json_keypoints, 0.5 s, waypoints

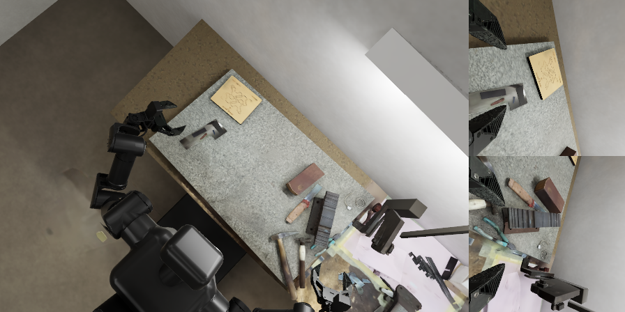R 378 -439 182, 75 32 -58, 41 -91 2, 95. L 383 438 162, 74 -27 -62, -34 -94 1, 94. Camera 257 18 1407, 12 11 -99, 71 -71 1
{"right": {"points": [288.2, -477.2, 251.2, 354.7, -386.5, 180.3, 401.5, -491.1, 183.1]}, "left": {"points": [294.7, 470.6, 236.6, 363.4, 384.1, 162.7, 402.6, 491.6, 161.8]}}

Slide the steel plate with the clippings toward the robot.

{"left": {"points": [329.2, 406.3, 201.9, 382.1, 341.1, 103.5, 405.3, 435.1, 101.3]}}
